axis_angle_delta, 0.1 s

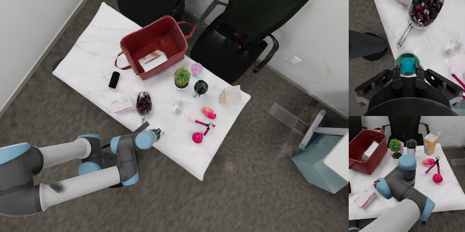R 295 262 138, 1 0 -100, 62 79 0, 38. Camera 401 364 1154, 0 4 -100, 98 21 1

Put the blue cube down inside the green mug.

position: -0.1 0.0 -2.2; rotation: -0.34 0.94 -0.06 0.4; gripper: 0.0
